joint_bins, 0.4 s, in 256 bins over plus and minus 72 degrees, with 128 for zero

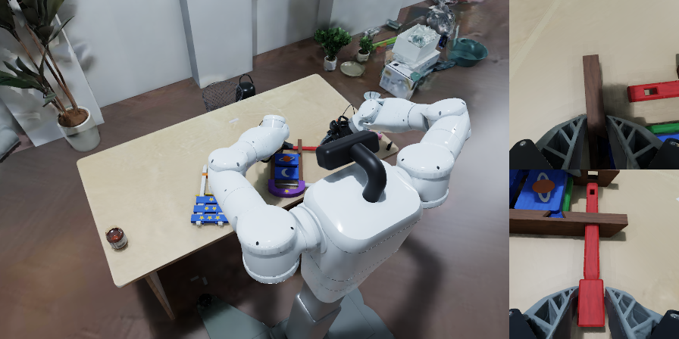R joints -19 -28 -18 -67 54 -4 42, 472 -309 26, 33 56 -76, 88 -47 3, 22. L joints 17 -90 12 -53 -108 38 27, 544 -117 26, 38 -25 -89, -55 -83 0, 16. Camera -277 364 1099, 56 -27 -78, -43 -90 0

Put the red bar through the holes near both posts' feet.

128 126 128 128 128 130 127 50 128 128 128 128 128 128 128 0
